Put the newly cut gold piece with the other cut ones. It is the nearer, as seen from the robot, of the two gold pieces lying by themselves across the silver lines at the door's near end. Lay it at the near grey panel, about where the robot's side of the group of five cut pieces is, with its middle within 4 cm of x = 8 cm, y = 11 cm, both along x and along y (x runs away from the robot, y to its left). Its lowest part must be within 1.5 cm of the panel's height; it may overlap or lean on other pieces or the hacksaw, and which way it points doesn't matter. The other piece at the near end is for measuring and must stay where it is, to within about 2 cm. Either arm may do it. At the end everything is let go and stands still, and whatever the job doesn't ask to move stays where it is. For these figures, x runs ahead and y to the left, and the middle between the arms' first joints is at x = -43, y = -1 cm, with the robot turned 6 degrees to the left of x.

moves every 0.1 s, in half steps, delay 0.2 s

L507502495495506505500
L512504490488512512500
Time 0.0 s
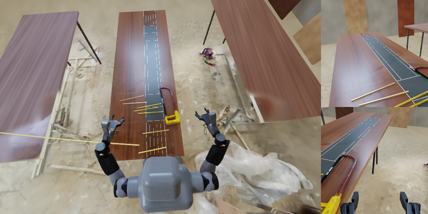C565 R575752352469527591595498533070e573779229 L416751340518528594598503480071e429776214

L519506481481518519500
L526506476478522523500
L531506475478524525500
L531510473478524525500
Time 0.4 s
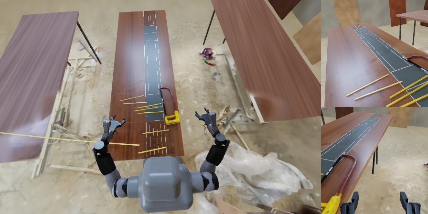C565 R575752352469527591595498533070e573779229 L420753337525541588594510468071e418772214

L531512471477524527500
L534512469475524526500
L536512468476524524500
L538512468478526525500
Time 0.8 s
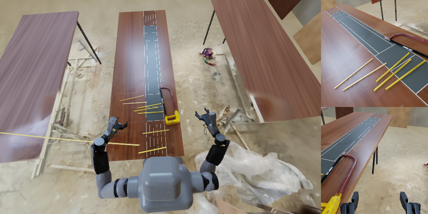C565 R575752352469527591595498533070e573779229 L426755331531560574585518450071e402761215

L539516464478526525491
L539516464478524525491e433406523
L541518462478524525490e438400530
L537522462477524527494
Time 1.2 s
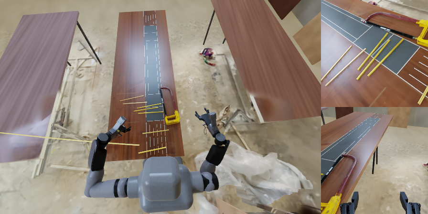C565 R575752352469527591595498533070e573779229 L435758323532576557571520433063e389746220

L544524459477524527492
L546524457478524525494e459362550
L534528457479522529492
L540530454480528523494e491402561
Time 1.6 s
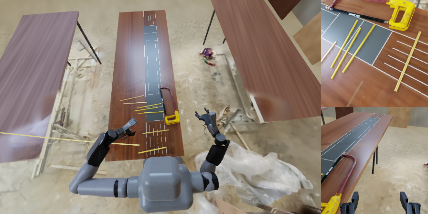C565 R575752352469527591595498533070e573779229 L444764315528588539556518419054e380727227

L530520467482516521500e499396555
L519514475487510518500e502400549
L522522465483514526495e511378565
L532534453478520531495e526364588
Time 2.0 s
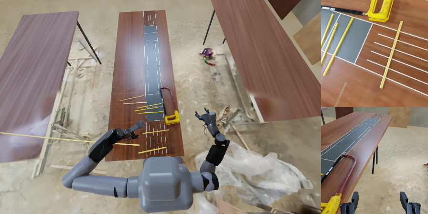C565 R575752352469527591595498533070e573779229 L451767310525592529546515412049e378713235

L526532456480518531500e530372584
L521540451478520535494e547370595
L520542453480520535495e560382600
L517530470487518526500
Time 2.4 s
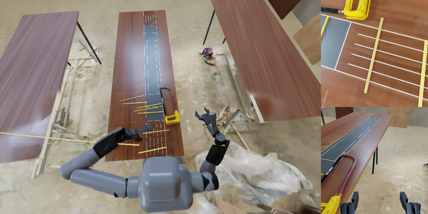C565 R575752352469527591595498533070e573779229 L459773302517598514534507406043e382700248

L529530473489516518495
L540538466487514514495
L541540462485514514500
L539542462492508509500e555490558
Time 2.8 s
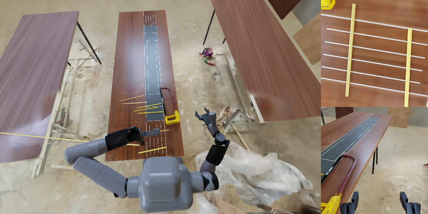C565 R575752352469527591595498533070e573779229 L465780295503600504523503403036e393687263

L536542468e545494546
L532538465
L527532470
L518522479e535476520
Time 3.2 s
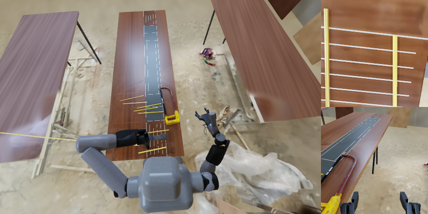C565 R575752352469527591595498533070e573779229 L473787289500600501520501402036e403685274

L513518482e538464515
L508514489
L508514489
L508512489e527482509
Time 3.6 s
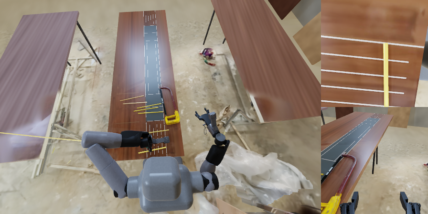C565 R575752352469527591595498533070e573779229 L477791286500600500520500402036e409682278

L508512487e527480509
L506508491
L505510493
L508510491
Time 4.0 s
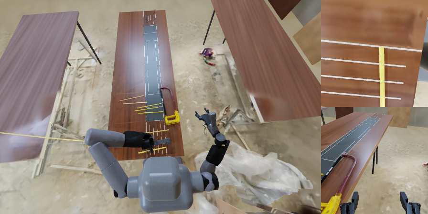C565 R575752352469527591595498533070e573779229 L479793284500600500520500402036e414680280

L503508492
L501504496
hold
hold
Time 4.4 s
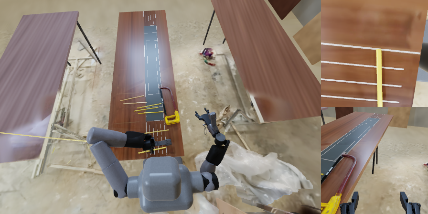C565 R575752352469527591595498533070e573779229 L479794283500600500519500402036e415680282

L499506496
L497512493
L496514489
L495510491
L497510493
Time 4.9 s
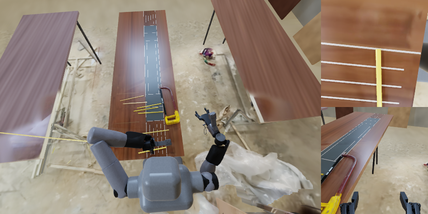C565 R575752352469527591595498533070e573779229 L479796282500600500520500402036e415681282

L497512493498500500500
L497510493
L499508496
L500508500
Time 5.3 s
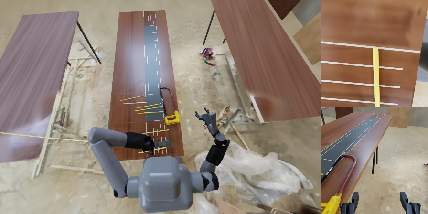C565 R575752352469527591595498533070e573779229 L479798281500600500519500402036e416682283

L500510502
L500508502
L500508500
L500506502
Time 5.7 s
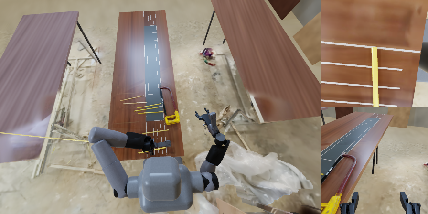C565 R575752352469527591595498533070e573779229 L479799281500600499520499402036e416683283

L500508502e494514501
L500500500
hold
L498496498
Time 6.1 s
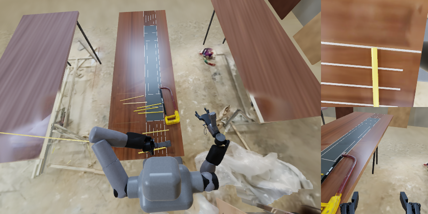C565 R575752352469527591595498533070e573779229 L479800281500600500519500402034e415684283

L498496500
L500498500500502500494
L502502500500502500494
L500502500500500500487
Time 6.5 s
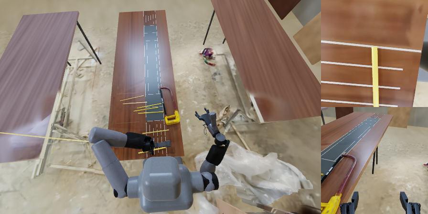C565 R575752352469527591595498533070e573779229 L478799281500600499519499402033e415685283

L500504500500500500490
L500504502500500500485
L500502502500500500490
L500502500500500500482
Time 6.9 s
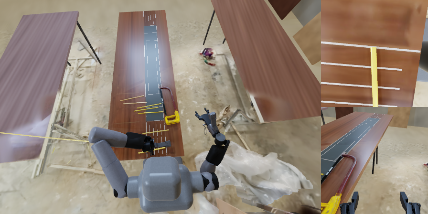C565 R575752352469527591595498533070e573779229 L479800281500600499519499402018e415685283

L500502500500500500487
L500502500500500500494
L500500500500500500494
L500500500500500500494
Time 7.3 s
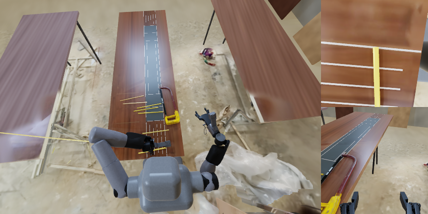C565 R575752352469527591595498533070e573779229 L479800281500600499519499402007e415684283

hold
L500498500
L500484500
L500468500
L502450502
L501442504
L501462504
L501484504e503480492
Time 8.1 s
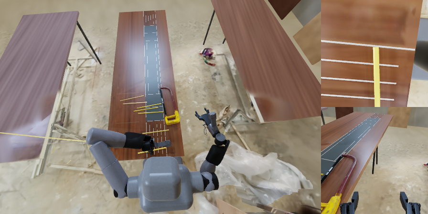C565 R575752352469527591595498533070e573779229 L478792280500600499519499402007e414680281

Le507488497
hold
hold
hold
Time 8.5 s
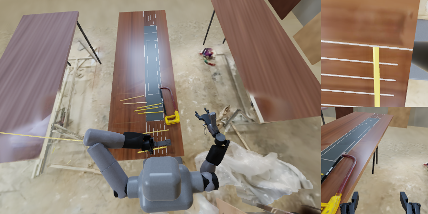C565 R575752352469527591595498533070e573779229 L479790281500600500519500402007e413677279

L498492522
L496486546500502500494
L498482573504502501494
L497484577e511480496
L496488572502500498493e517474497
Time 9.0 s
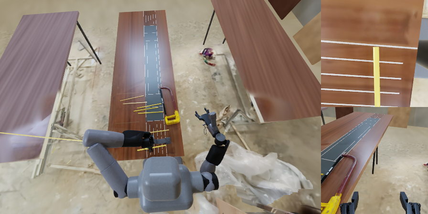C565 R575752352469527591595498533070e573779229 L478788288499600499516499401007e413677278

L491488576502502500493
L491490578
L495492574502500500493
L493496574502502500493
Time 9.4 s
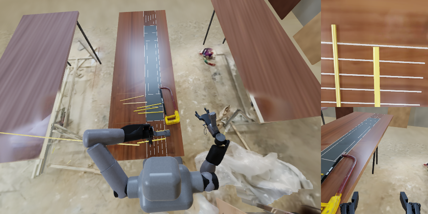C565 R575752352469527591595498533070e573779229 L477786302500600499515499401007e415674278

L493498576
L491498574
L494502572502502500493
L493506574e511528520
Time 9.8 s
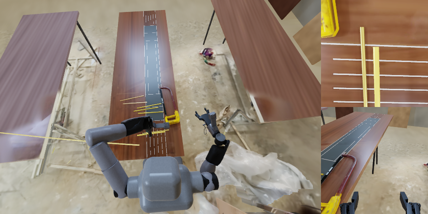C565 R575752352469527591595498533070e573779229 L476785316500600499513499401007e419674280

L492506570500502500493e506534521
L499510567
L498512573500502500493
L494514568
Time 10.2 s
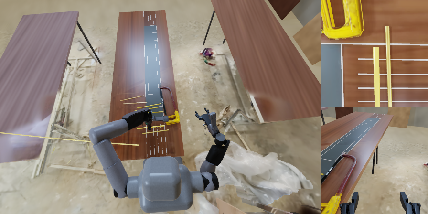C565 R575752352469527591595498533070e573779229 L475786330500600499511499401007e423678284

L493522566502502500493e512548524
L493526566502504500493e508558526
L499528555
L502518537
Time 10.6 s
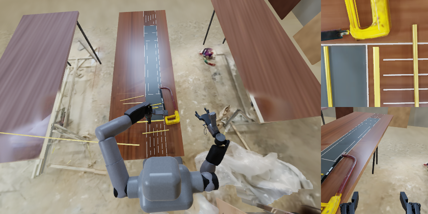C565 R575752352469527591595498533070e573779229 L473789343499600500507500400007e427683288

L500520526
L498524522e504536511
L497526520e502540511
L504522513498500498493
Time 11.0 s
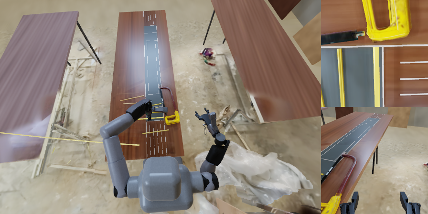C565 R575752352469527591595498533070e573779229 L473793350499600501507501400007e430690291

L500514512
L501514506
L498516502
L498518500
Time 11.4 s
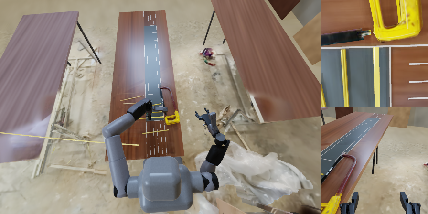C565 R575752352469527591595498533070e573779229 L474796352500600500507500400007e430694292

L498512502
L497512504e494518501
L499512504e494520501
L500508498
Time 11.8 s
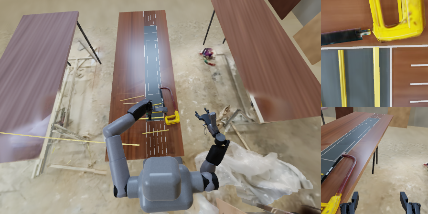C565 R575752352469527591595498533070e573779229 L473799352499600501506501400007e430696293

hold
hold
hold
hold
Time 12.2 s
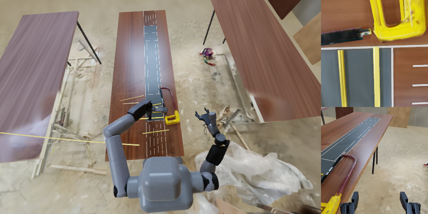C565 R575752352469527591595498533070e573779229 L473800352500600500507500400007e430698293

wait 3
L500500500500500500514
L500498500500500500506
L500494500500500500514
L500490500500500500508
L502474502500500500511
L502462502500500500507
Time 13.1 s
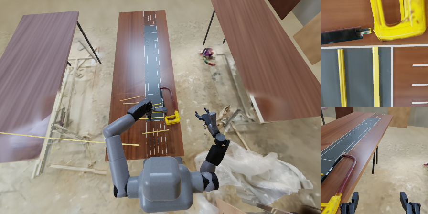C565 R575752352469527591595498533070e573779229 L473799351500600500507500400021e430697292

L501432504502500500522
L499412504502500500519
L501406506502500498526
L501416504502500498516
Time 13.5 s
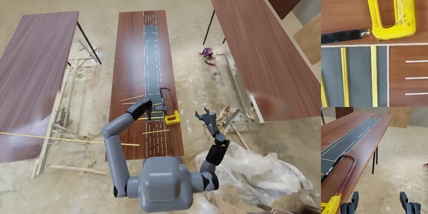C565 R575752352469527591595498533070e573779229 L473788351499600499507499400043e429691291

L501450504502500500510
L501480504
hold
hold
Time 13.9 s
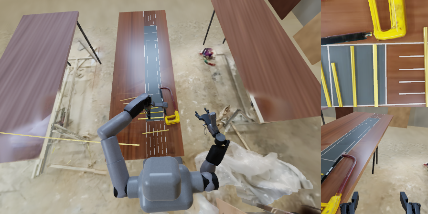C565 R575752352469527591595498533070e573779229 L473778352500600500507500400059e428685289

hold
hold
hold
hold
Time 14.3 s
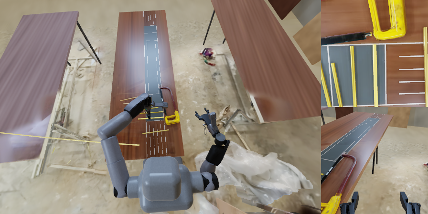C565 R575752352469527591595498533070e573779229 L473777352499600500507500400059e428685289

hold
hold
hold
hold
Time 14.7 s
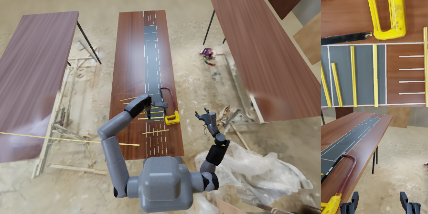C565 R575752352469527591595498533070e573779229 L473777352499600500507500400059e428685289

hold
hold
hold
